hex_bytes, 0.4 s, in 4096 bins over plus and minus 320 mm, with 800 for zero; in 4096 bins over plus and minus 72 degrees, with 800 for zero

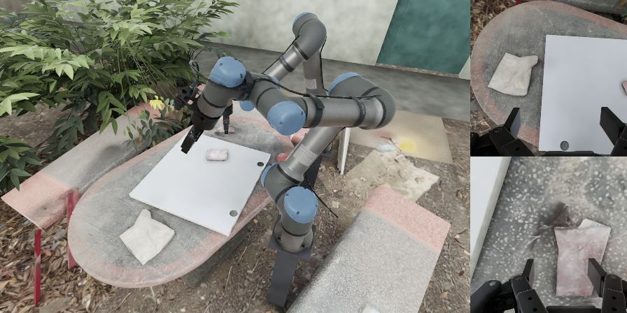R -49 956 1277, 0 100 0, -1 0 100, 62. L -142 567 685, -43 88 19, 35 -3 94, 88. Camera 982, 0 67 74, 100 0 0

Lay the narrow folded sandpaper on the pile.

8027F282B8007FF7F3C7C800800800800800800000
